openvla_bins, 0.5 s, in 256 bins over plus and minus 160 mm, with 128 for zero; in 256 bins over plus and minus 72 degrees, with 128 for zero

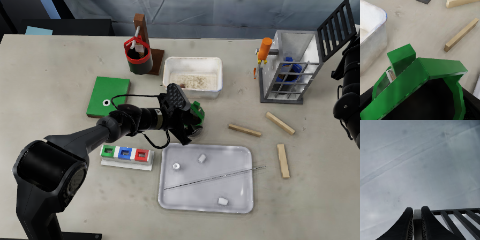R 419 -196 695, 34 -81 48, -24 41 88, 8. L 33 -7 872, 70 -3 71, 44 80 -40, 74. Camera 850, -3 -44 -90

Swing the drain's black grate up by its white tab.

128 128 128 128 128 128 15 128 132 137 129 129 128 126
